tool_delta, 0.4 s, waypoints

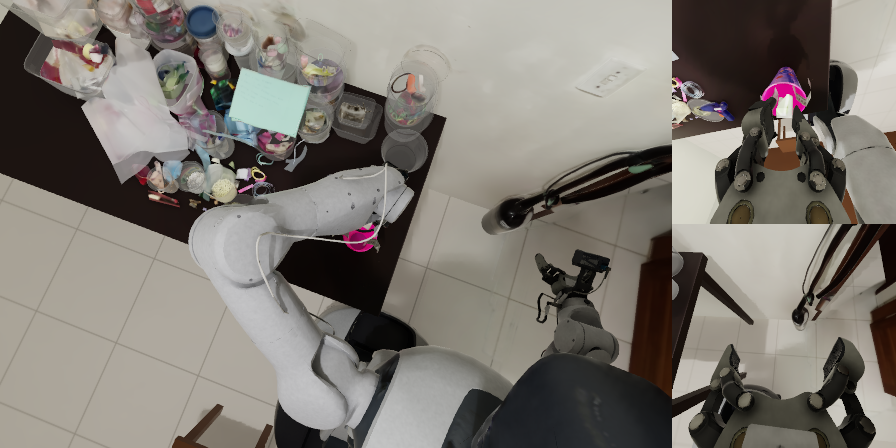R 604 959 63, 22 59 78, 96 0 -28, 121. L 95 921 173, 1 100 0, 81 0 -58, 20. Camera 1151, 0 99 17, 100 0 0

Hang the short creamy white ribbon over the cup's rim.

L517499540500499500480
